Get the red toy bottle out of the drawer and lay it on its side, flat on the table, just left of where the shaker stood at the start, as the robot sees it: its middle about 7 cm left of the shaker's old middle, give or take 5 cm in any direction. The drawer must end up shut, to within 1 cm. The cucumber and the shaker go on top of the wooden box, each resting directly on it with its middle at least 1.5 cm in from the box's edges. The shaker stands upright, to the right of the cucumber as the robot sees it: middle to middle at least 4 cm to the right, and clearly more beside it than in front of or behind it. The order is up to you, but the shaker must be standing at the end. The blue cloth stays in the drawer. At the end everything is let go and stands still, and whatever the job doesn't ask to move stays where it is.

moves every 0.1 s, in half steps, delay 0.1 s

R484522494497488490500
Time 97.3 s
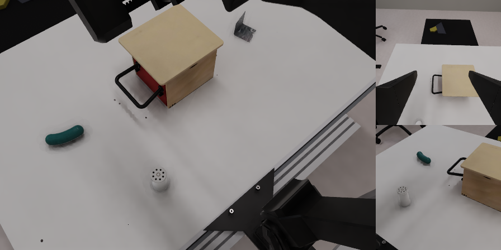C563 R483572336452566557575498566087

R467542486495476481500
R443572473494460469491
R430588469492448463491
R423598466492442461494
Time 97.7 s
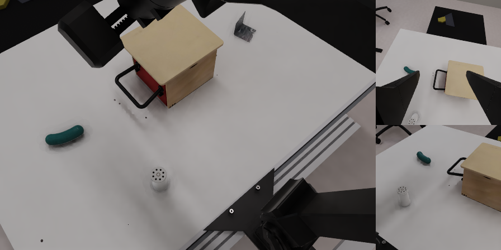C563 R477579333452574548564492576078

R425598466492440461500
R424594464494438462492
R426596463492438463500
R427598465493440465491
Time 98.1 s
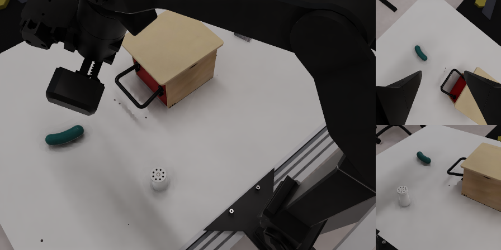C563 R462599326459588523524485596070

R425598466491440467500
R430596469492440471492
R435594472491442473500
R454576483496462485500
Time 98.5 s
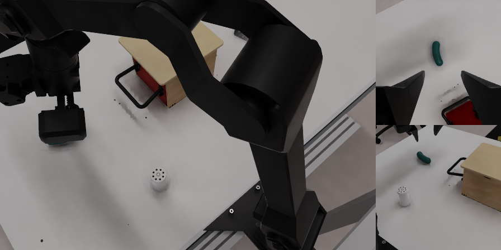C563 R447622318477597501474493596057

R473558491498482492500
R489528499
R496508499
hold
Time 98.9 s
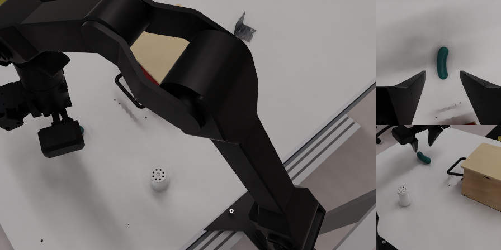C563 R442632316483599496461497592057

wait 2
R493522498501500502495
R489548497501500502495
R489560497
R489558499
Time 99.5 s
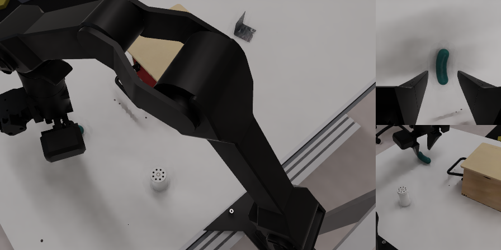C563 R441638316482598496461496592050

R492534500
R496518499
R498504501500500500462
R502504499500500500462
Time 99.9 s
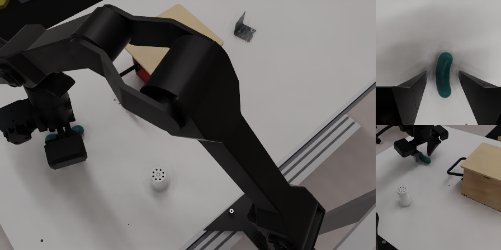C563 R440644316482598496461497592052

R502502499500500500477
R500502500500500500492
R500502500500500500493
R500502500500500500493
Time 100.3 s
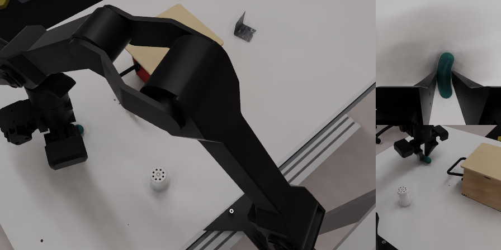C563 R440644316482598496461496592022

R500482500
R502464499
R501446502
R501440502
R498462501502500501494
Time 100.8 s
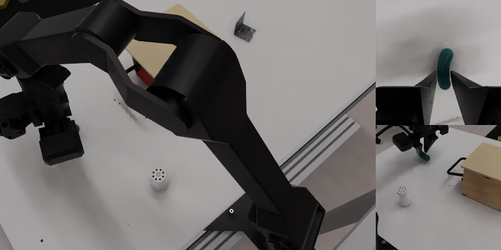C563 R440637316482598496461497592013

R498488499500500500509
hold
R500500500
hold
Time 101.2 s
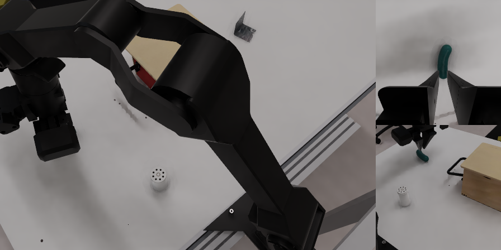C563 R440634316482598496461496592013

hold
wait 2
R493504498501506502529
R487506497501512504529
R485522498501516504524
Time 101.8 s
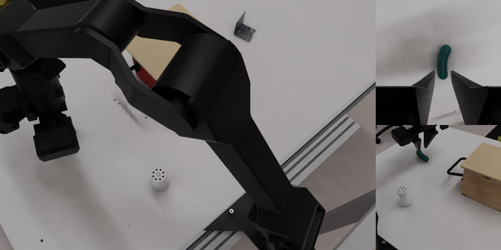C563 R439634316481598497463496593036

R485534500499516502505
R487546499498508501500
R489548499
R494534500
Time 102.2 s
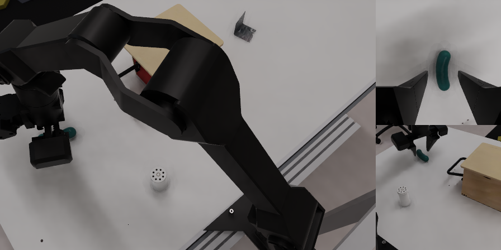C563 R436641315480598499471495596050

R498520501
R498506501500500500463
R500502500500500500463
R502502499500500500477
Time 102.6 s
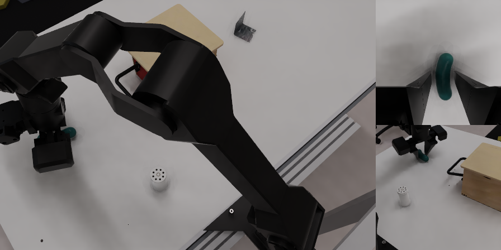C563 R436645315480598498471496596029

R502502499500500500491
R500502500500500500491
R500500500500500500491
R500482500
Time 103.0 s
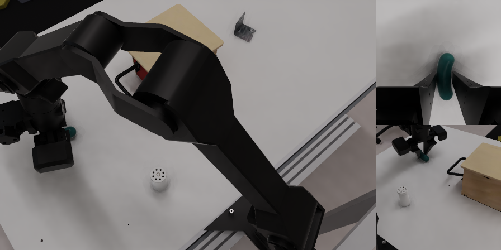C563 R436645315480598499471495596022

R502466499
R500446500
R500440500
R500462500
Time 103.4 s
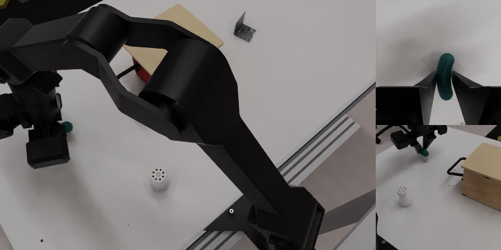C563 R436637315480598498471496596022

R498486501
hold
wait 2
R521490515500510500490
R543480532500520500490
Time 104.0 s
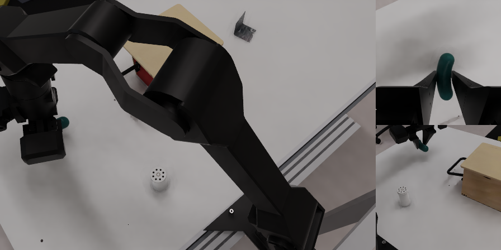C563 R436634315480598499471495596022

R572464554500534500490
R589454566498542501490
R602448573498544501490
R604450572500542500490
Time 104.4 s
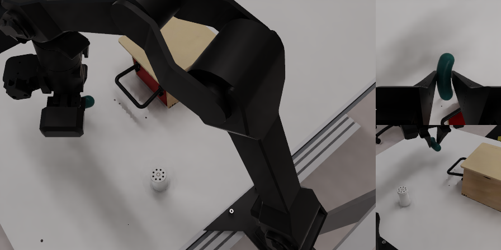C563 R448628324480598502491496599022

R604450572502542499490
R604452574501542498490
R606458574500550500490
R606462576498554501490
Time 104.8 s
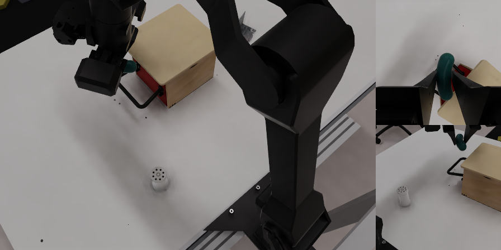C563 R471616341483598509524495597022

R591488565498548501490
R578512554500536500490
R541530529500518500490
R513532511500506500490
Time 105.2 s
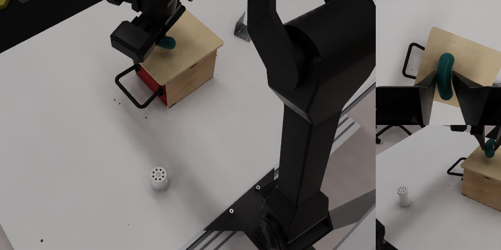C563 R488615353486598514552495585022

R498522501500500500521
R500510500500500500521
R500502500500500500516
hold
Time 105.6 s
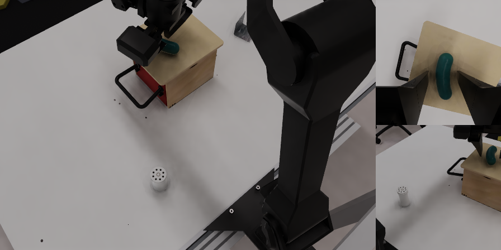C563 R489619354486598514553495585044

hold
hold
hold
R499476498
R499452496
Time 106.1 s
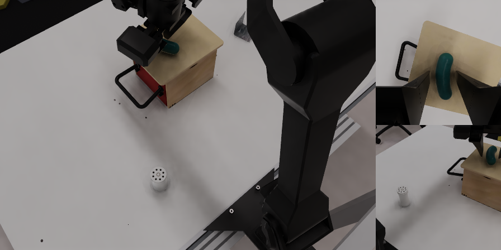C563 R489618354486598514553495585041

R484450479501512489500
R469464461503524479500
R444496434506530474500
R429520419510532475500
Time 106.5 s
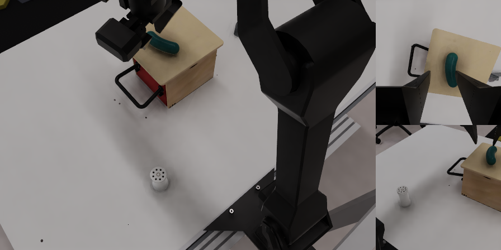C563 R484610348497599517560488579041

R433554424514532476500
R445574438519532477500
R473592474513520486491
R493600498505506497491
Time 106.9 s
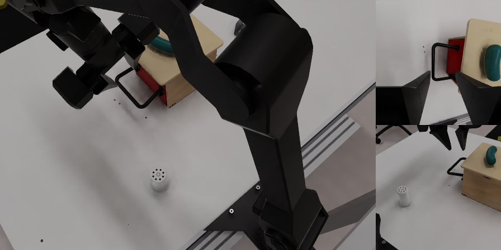C563 R473621334518595526571469563038

R505578511501500502495
R504554507
R502524506500500500467
R502510501499500498473
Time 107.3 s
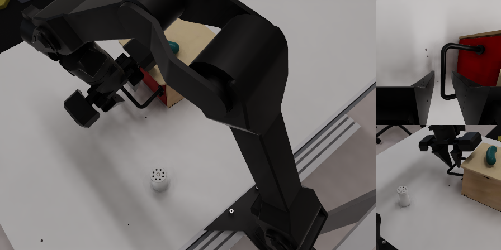C563 R473634335519595526572468562027

R500500500500500500485
R502500501500500500493
R501500502500500500493
R500500500500500500493
hold
R486500487
R471500475
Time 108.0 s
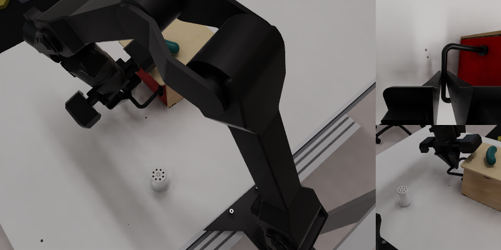C563 R473636335519595526572468562007

R452500459
R444500451
R438500446
R438500446
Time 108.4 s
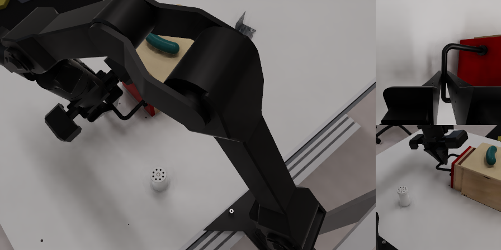C563 R464636327519594527572467562007

R438498446
R441500447
R452500459
R465500468
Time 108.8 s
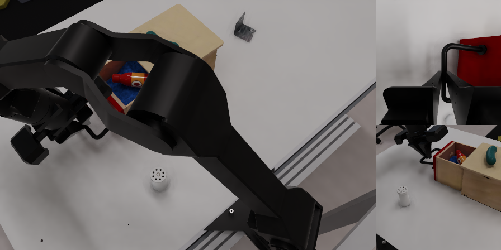C563 R452636317520594528571467562007

R481500484498500501524
R493500496499500502523
R498500501499500502521
hold
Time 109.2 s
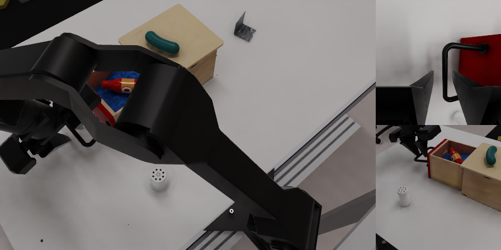C563 R449636314520594527571468562030

hold
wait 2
R497476495
R495454487
R506430498495490495500
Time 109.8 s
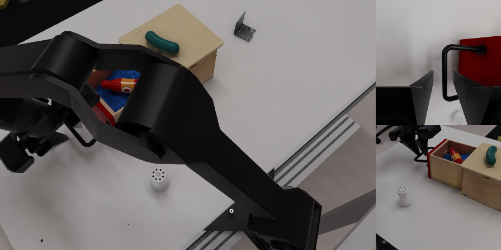C563 R448633314519595527572468562031

R518420512488480493500
R536434536479462491506
R550454549473448491506
R560474563471440493509
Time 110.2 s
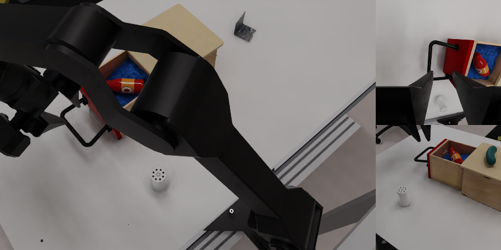C563 R453619318519596519558473577035

R566480570470438495505
R566490570473440499508
R562498564474444503505
R545506546483456505505
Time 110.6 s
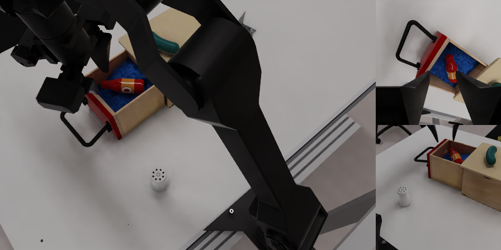C563 R465616332515599505520492598044

R529508534488468503500
R512506513494484502500
R503500505498494501500
hold
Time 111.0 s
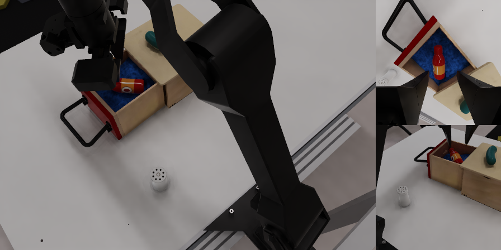C563 R470617338512599500502500600046

hold
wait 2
R510528497498492501500
R517550494498484501500
R515564496500488500500
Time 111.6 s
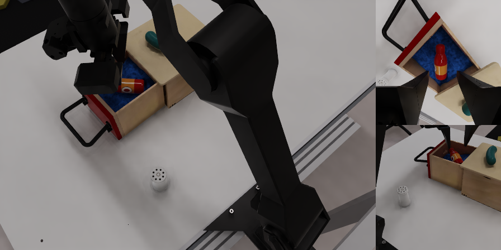C563 R471620337512599499499501600046

R512558497
R506536500
R502520499
R502510499498498501474
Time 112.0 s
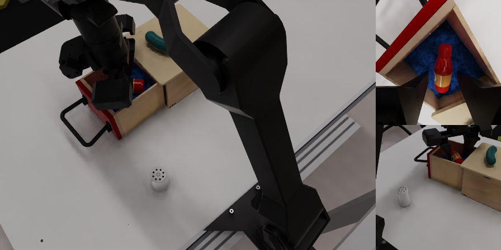C563 R473628337510599501495499600046

R503508497498500499474
R505508495497500497485
R503504497499500498495
R501504498498500499495
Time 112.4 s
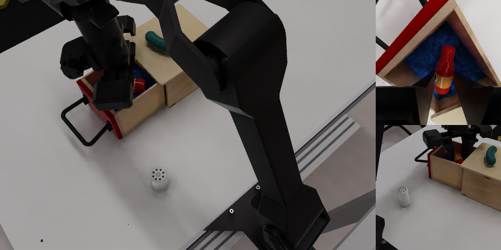C563 R473629337510599501495500600026

R502506499498500499495
R502480499499500498505
R503458497
R501436498
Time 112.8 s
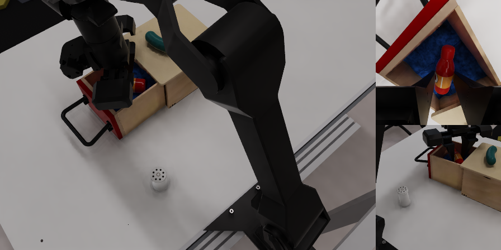C563 R473627336512599500495501600026

R500428500
R500454500
R500484500
hold
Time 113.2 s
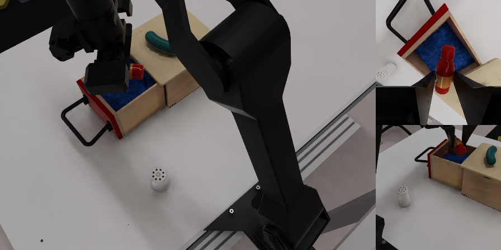C563 R474617336512599499495501600026

hold
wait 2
R502498475501504502500
R505498447499508502500
R505500410499512502500
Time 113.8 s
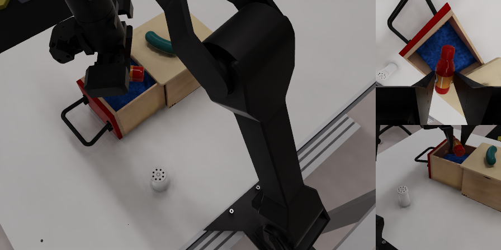C563 R474617333512599500496501600026

R508504386499516502500
R509512374499520502500
R509520374498520501500
R509534376498520499500
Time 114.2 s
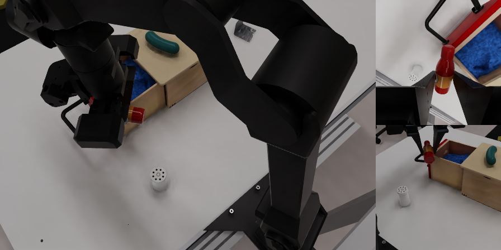C563 R475617314511599498506501600026

R508542378498520501500
R508560386498522499500
R506576397498520499500
R504584435499512498500
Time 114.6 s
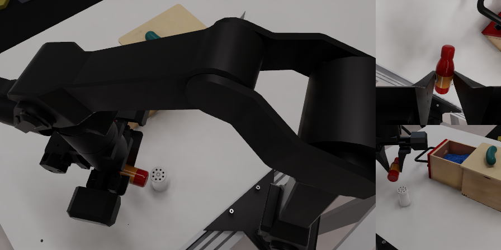C563 R478627287512599497522501598026

R501586465
R499564488
R501542496
R500518500500500500516
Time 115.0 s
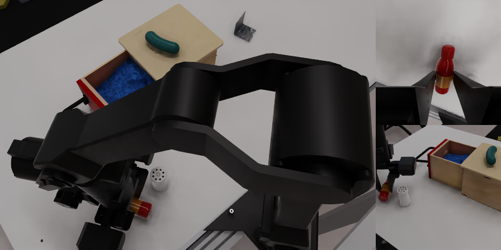C563 R478642280512599496525501597026

R500508500500500500516
R500500500500500500511
hold
hold
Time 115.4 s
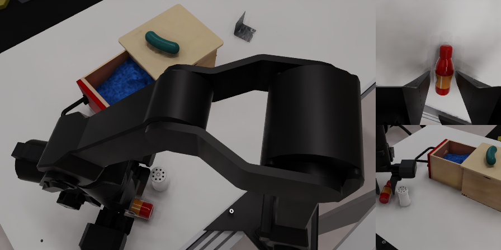C563 R478643280512599496525501597040

hold
R499474502
R495450505
R465458524515522500488
R440484540529544499488
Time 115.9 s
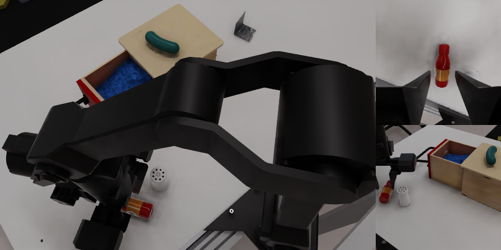C563 R478638281512599496526501597040

R412490558533550500485
R400486567529544499495
R391482574529542501484
R392482578529546501500
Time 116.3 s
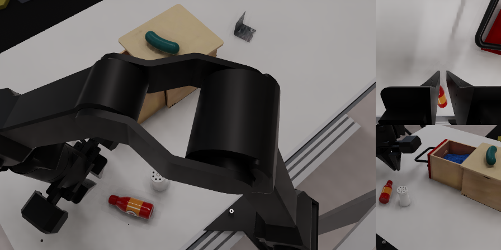C563 R459635293515598515555480581011

R421494585525536502488
R450506594519526503500
R503512584511512501500
R541504570
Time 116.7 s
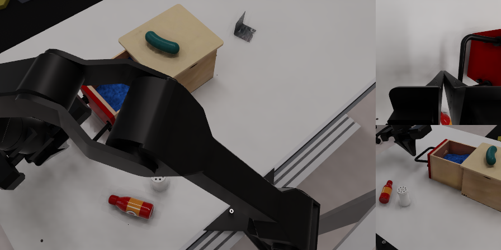C563 R446636309519595526571468562000

R563504560
R565500560
R568502561
R567500559
